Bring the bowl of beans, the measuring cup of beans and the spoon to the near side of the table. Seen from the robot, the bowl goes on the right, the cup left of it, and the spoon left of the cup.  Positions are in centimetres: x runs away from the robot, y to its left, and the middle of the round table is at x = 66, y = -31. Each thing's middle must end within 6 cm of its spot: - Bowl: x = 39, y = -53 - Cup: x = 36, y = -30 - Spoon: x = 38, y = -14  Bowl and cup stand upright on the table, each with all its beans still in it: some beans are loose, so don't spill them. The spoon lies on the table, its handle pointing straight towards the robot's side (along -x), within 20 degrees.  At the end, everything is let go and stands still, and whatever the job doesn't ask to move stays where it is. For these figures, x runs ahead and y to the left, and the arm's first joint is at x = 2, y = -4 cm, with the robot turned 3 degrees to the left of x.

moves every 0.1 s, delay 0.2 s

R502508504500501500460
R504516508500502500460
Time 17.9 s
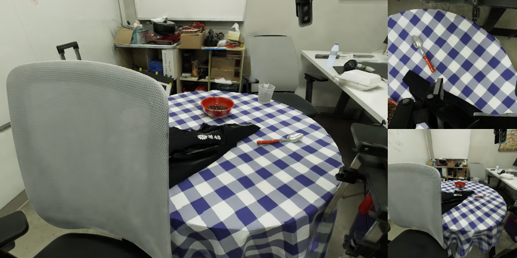C533 R554511363531595503470513406088e630404304

R508531517500512502460
R511543524500521503468
R513548528500531504478
R512549527500538505489
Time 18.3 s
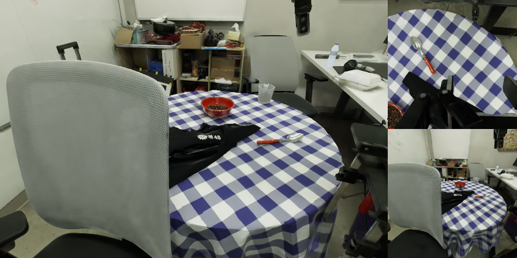C533 R555515365531595501465513407059e628404305

R510548525501542505500
R508546523502544505500
R508545523503545505500
R508544522503546505500
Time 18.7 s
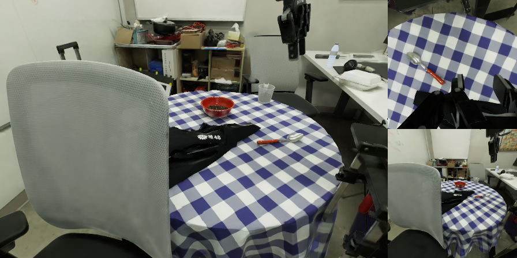C533 R559529373526596492434511425042e622406311

R509544523503546505500
R509544523504546504500
R510544524504545504500
R510544524504545503500
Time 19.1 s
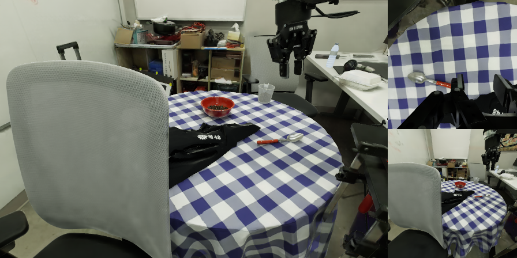C533 R562543380515598485408509462042e617408318

R510545524505545502500
R510545524505546502500
R510545524505546501500
R511545524505546500500
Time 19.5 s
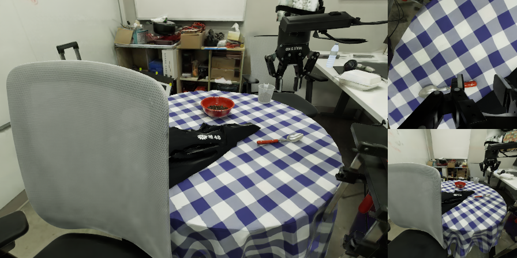C533 R565557388504599486401506512042e611412326

R512545525505545499500
R512545526505545499500
R512546527505545499500
R511546529505545498500
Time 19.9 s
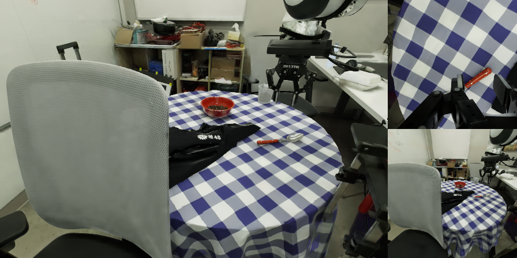C533 R568569394499599490414504550042e605416332

R511547530505545497500
R510548531504545497500
R510550532504540497500
R511552534503535497500
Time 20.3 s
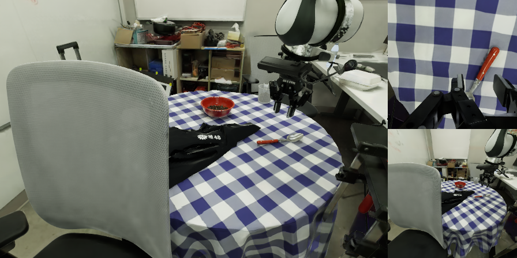C533 R572583401498600496449502586042e596426340

R509545531502524498500
R507538527502515499500
R503525519501509500500
R499513512501505501500
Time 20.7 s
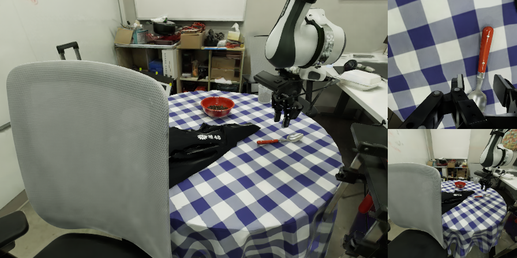C533 R575595407500600499473501596042e590435347

R496505507500504501500
R494501505500503502500
R495500503500502502500
R496501502
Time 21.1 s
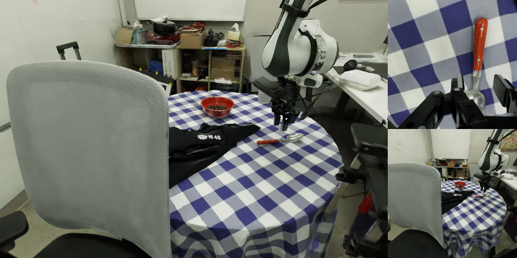C533 R576599411501600500477500597042e588440350

R498501501
hold
hold
hold
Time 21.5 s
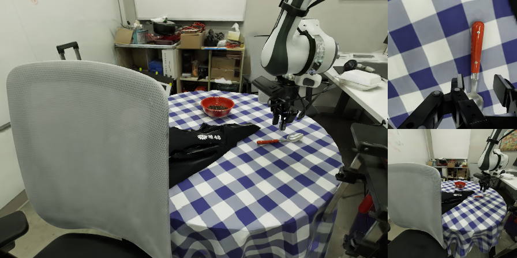C533 R575599411500600500478500598042e588440350

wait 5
R499506501
R498512502
R498521503
R498529505
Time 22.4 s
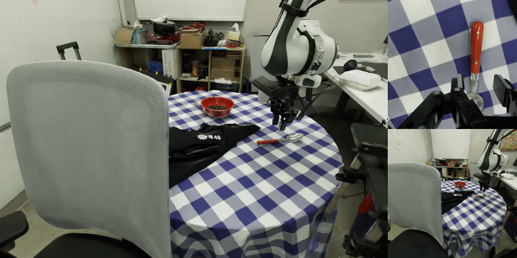C533 R575600411500600499479501598042e588441351

R499531505
R500530505
R500525505
R499520505
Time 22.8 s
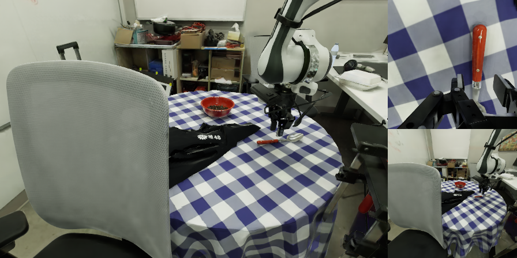C533 R574607411500600499479501598042e587445354

R499515504
R499512504
R499509503
R500508503
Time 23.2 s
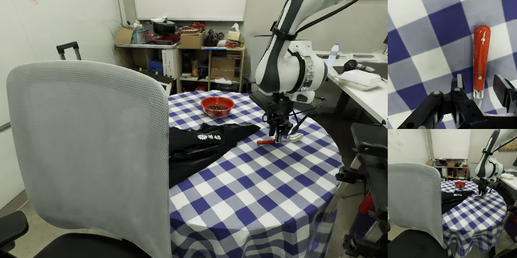C533 R574613412500600499479501598042e586451357

R500506503
R500505502
R501504502
R501503502
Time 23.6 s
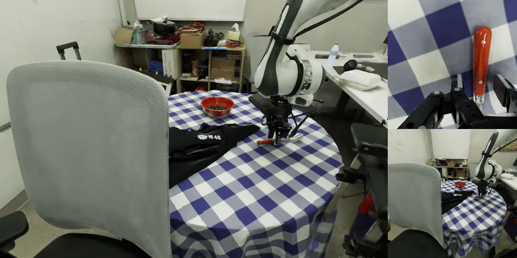C533 R574615412500600499479501598042e586453358

R501502502
R500501502
hold
hold
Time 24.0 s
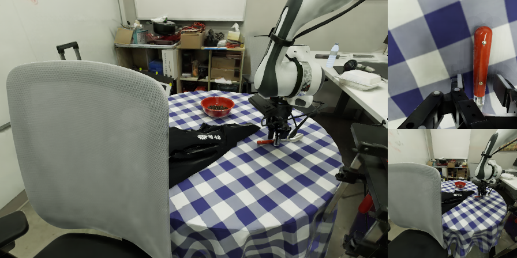C533 R574616412500600499479501598042e586454358

hold
hold
hold
hold
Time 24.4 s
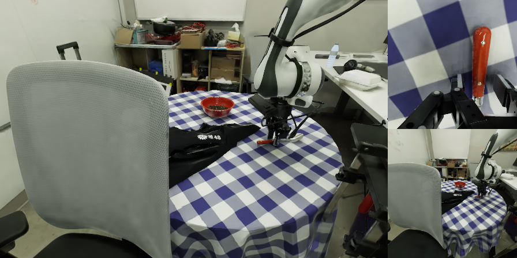C533 R574616412500600499479500598042e586454358

hold
R500500500500500500460
R500500500500500500460
R500500500500500500461
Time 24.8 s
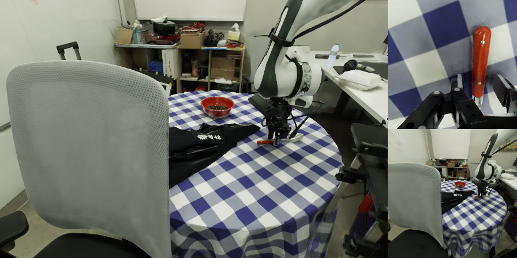C533 R574616412500600500478500598041e586454358

R500500500500500500471
R500500500500500500481
R500500500500500500484
R500500500500500500484
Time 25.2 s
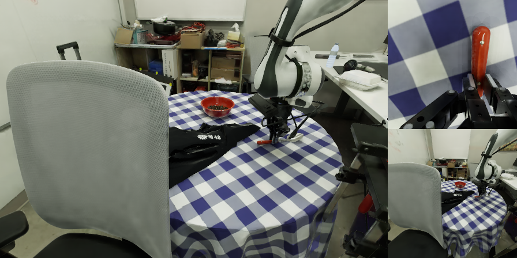C533 R574616412500600500478500598016e586454358

R500500500500500500485
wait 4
R500496500
R500492500
R500483500
R500474500
R501467499
R503462496
R504465492
R504469490
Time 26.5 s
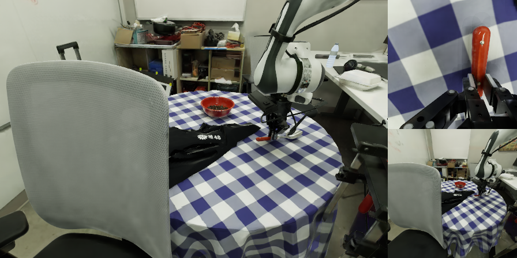C533 R573612415498600502479498598016e587451357

R504477489498499498490
R505483489498499498490
R505488489497499498490
R505490490497500498490
